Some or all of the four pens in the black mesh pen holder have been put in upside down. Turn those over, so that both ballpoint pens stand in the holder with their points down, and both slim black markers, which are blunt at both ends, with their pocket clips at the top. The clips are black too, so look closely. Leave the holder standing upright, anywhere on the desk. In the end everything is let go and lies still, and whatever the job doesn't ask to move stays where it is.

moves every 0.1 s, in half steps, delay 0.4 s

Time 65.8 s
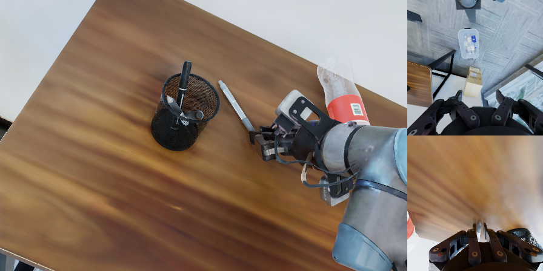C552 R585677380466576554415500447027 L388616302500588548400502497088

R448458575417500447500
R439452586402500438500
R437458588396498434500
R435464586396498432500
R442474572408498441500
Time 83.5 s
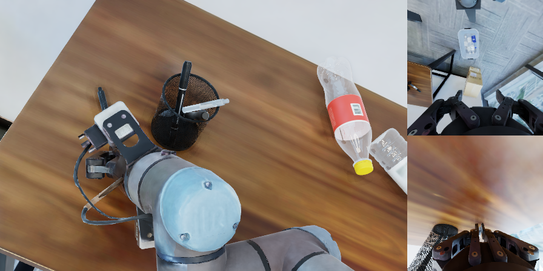C552 R525676358481575563404500471009 L388616302500588548400502497088

R489478543453500485500
R482464563431500478500
R475458582410500471500
R480460567420500475500
R478460573410500473500
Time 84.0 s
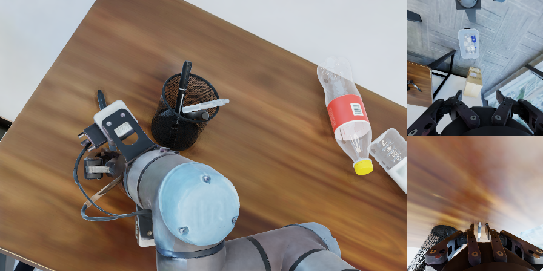C552 R525677359482578560404500472032 L388616302500588548400502497088

R483466557427500478500
R482472563418500477500
R480478569412500475500
R482484565418500477500
R485488555429500478500
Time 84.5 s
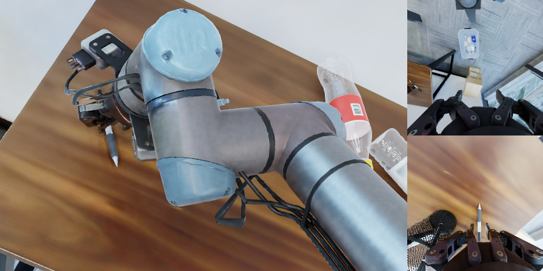C552 R522673370493596526404500471032 L388616302500588548400502497088

R490492535449500485500
R495496518467500490500
R500498506482500495500
R500498500492500496500
hold
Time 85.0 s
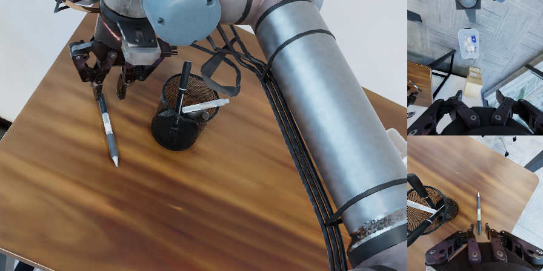C552 R518670381504599486404500471032 L388616302500588548400502497088

hold
hold
hold
hold
hold
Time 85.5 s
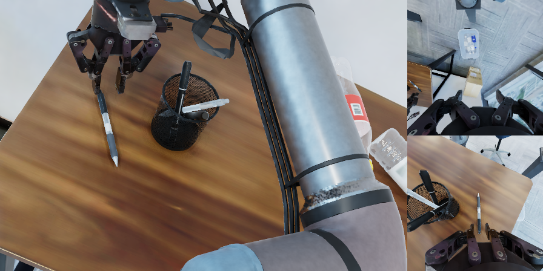C552 R518670382508597475404500471032 L388616302500588548400502497088

hold
hold
hold
hold
hold
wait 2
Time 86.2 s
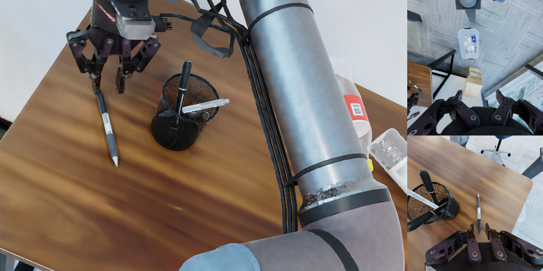C552 R518670382508596475404501471032 L388616302500588548400502497088

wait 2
R500508502
R498516504
R496530508500498500500
R493542510500496500500
R495548510
R494550506
R496540504
R498532502
R498524502
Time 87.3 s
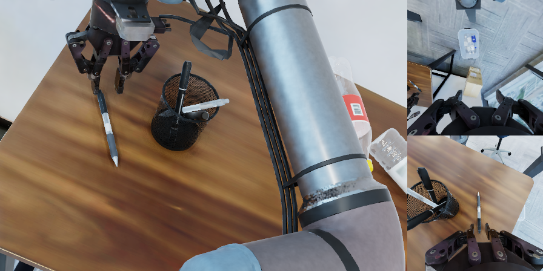C552 R518672383508597476404501471032 L388616302500588548400502497088

R500516500
R500512500
R500510500
R500508500498500500468
R500508500498500500468
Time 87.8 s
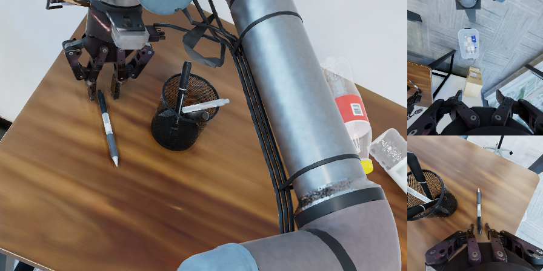C552 R517677383508597476405501470032 L388616302500588548400502497088

R500506500498500500468
hold
R500498500500500500484
R500498500500500500492
R500484500500500500492
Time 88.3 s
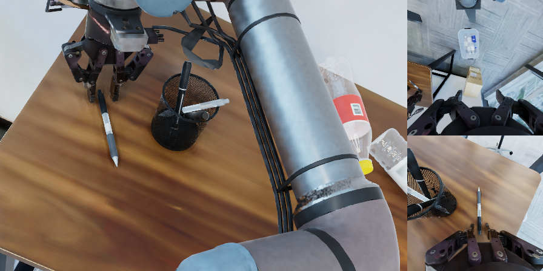C552 R517678383508597475405500470024 L388616302500588548400502497088

R500470500500500500492
R502432500504494502492
R502398498508490504492
R508356492523470509492
R511318483535452516492
R516288473552424531492
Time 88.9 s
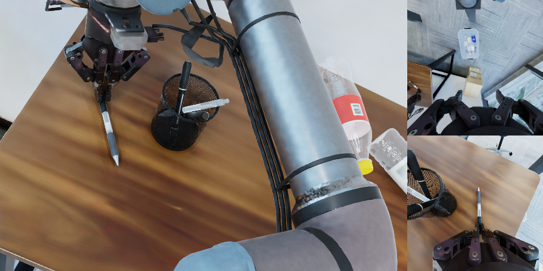C552 R517677383508596475405500470008 L388616302500588548400502497088

R520274465565402542492
R523280455572384560492
R527290448573372574492
R525330442565368586492
R524364440558368593492
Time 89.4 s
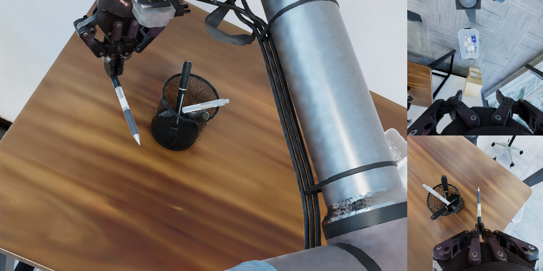C552 R518655382505599489412499452008 L388616302500588548400502497088

R523412445543380590492
R521450451531394582492
R516476463520420565492
R512490473513444547492
R507496484508466530492
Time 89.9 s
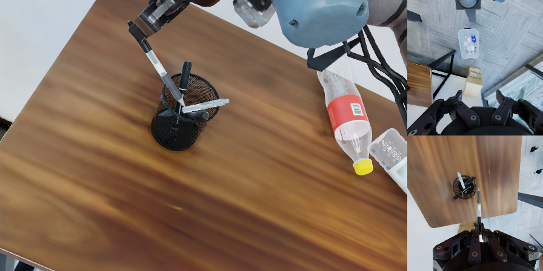C552 R521628375464593511461495408008 L388616302500588548400502497088

R505498490505482518492
R504500494503490510492
R502500496500496504492
hold
hold
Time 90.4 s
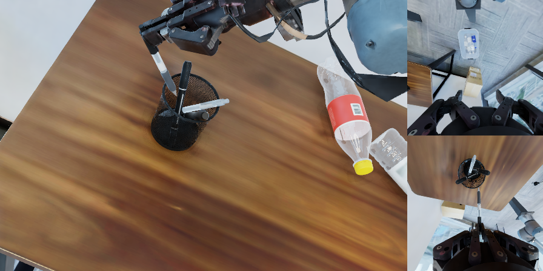C552 R523623370434575499501499400008 L388616302500588548400502497088

hold
hold
hold
hold
R500500498500498500492
